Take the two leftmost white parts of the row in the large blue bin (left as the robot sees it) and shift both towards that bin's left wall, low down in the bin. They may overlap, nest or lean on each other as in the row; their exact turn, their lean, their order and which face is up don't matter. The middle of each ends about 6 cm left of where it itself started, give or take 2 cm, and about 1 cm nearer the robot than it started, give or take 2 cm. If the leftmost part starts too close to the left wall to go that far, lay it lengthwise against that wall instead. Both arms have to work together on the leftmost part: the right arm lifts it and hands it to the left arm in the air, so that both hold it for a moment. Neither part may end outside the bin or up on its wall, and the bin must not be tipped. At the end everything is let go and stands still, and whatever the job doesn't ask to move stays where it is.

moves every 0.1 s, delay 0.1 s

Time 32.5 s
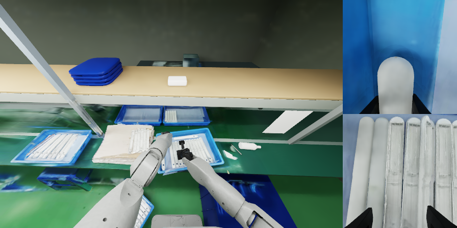C544 R524715353488581557598500521045e592651234 L479740379474596510596524514038e479624287 E500544

R500500500499500500488
R500499500499500500488
R500499500500500500488
R500499500500500500488
R500500499500500500488
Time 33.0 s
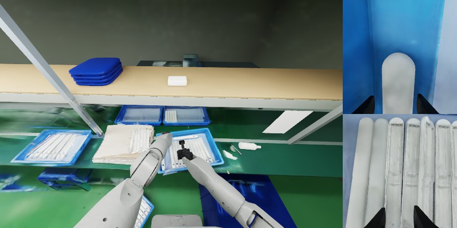C544 R524715353488581557598500521020e592651235 L479740379474596510596524514039e479624287 E500544

R500500499500500500489
R500500499500500500491
R500499500500500500495
hold
hold
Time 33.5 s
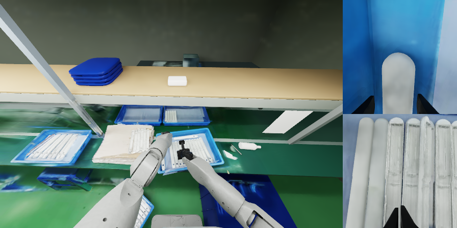C544 R524715353488581557598500521001e592651235 L479740379474596510596524514039e479624286 E500544

R500500500500500500505
R500499500500500500505
R500499500500500500505
R499499500500500500505 L502488499
R500499500500500500505 L505477498
R500499500500500500505 L507468496504500496500e464541456
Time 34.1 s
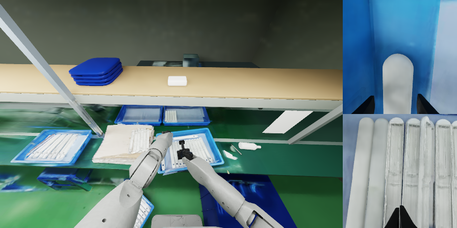C544 R524715353488581557598500521001e592651235 L482734381474596511596524514039e476628282 E500544

R500499500500500500505 L503466491507499494500e462542449
R500499500500500500505e507497505 L499473489507499494500e469533456
R500500500500500500505e507496506 L498467490509499493500e469530455
R501499502500500500505 L498463491511499491500
R501499502500500500505 L497470492510499493500
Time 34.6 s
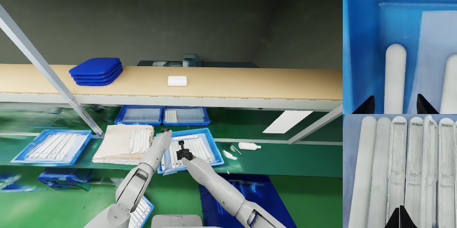C544 R524715353488581557598500520001e592651237 L483717379486596526598510518039e462642264 E500544

R493507503498501500505 L486478487509499494500
R485514505496501499505 L478482482509498493500
R482514506496501500505 L478484483508498493500
R479511507497501500505 L472486482508498495500
R480513507496502500505 L475483482509499493500e458504466
